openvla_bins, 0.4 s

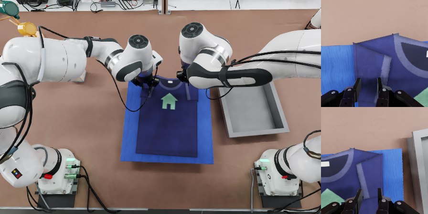R 151 -113 957, 16 37 92, 98 2 -18, 30. L -71 -100 1028, 2 36 93, 100 7 -5, 33. Camera 1037, -2 -37 -93

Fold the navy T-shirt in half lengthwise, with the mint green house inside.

149 193 89 130 117 133 104 159 128 95 127 128 128 91
